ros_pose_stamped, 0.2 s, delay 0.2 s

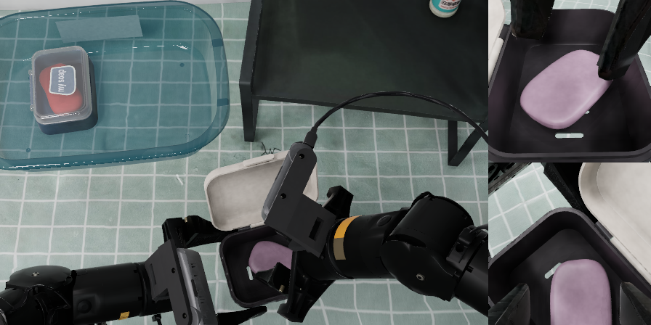R 169 -35 196, 18 49 -85, 90 -44 -7, 50. L 160 4 155, 20 -89 -41, -97 -22 1, 85. Camera -5 9 890, 38 -1 -93, -4 -100 0
right_pose: {position: {x: 0.1690, y: -0.0347, z: 0.1957}, orientation: {x: -0.821, y: -0.502, z: -0.213, w: 0.170}}
right_gripper: {position: 0.0503}
left_pose: {position: {x: 0.1596, y: 0.0040, z: 0.1548}, orientation: {x: 0.658, y: -0.520, z: 0.423, w: 0.343}}
left_gripper: {position: 0.0854}

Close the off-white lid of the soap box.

right_pose: {position: {x: 0.1908, y: -0.0466, z: 0.2751}, orientation: {x: -0.784, y: -0.547, z: -0.235, w: 0.175}}
right_gripper: {position: 0.0498}
left_pose: {position: {x: 0.1598, y: 0.0039, z: 0.1549}, orientation: {x: 0.659, y: -0.519, z: 0.423, w: 0.343}}
left_gripper: {position: 0.0444}
